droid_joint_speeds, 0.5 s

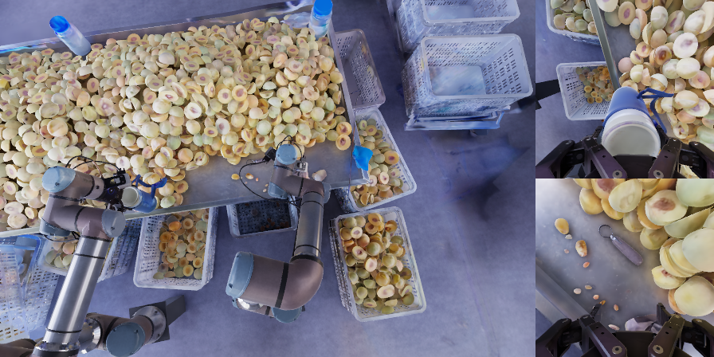R joints 65 -74 110 -130 -89 115, 554 -409 80, 5 -1 -100, 65 -76 4, 87. L joints 71 -86 94 -98 -104 89, 510 200 281, -8 -24 -97, 95 -30 0, 83. Camera 248 -282 1354, 21 -4 -98, -19 -98 0

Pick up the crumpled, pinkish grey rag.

[-0.17, 0.02, -0.02, 0.06, -0.01, 0.69, 0.00, 0.00, 0.00, 0.00, 0.00, 0.00, 0.00, 0.51]
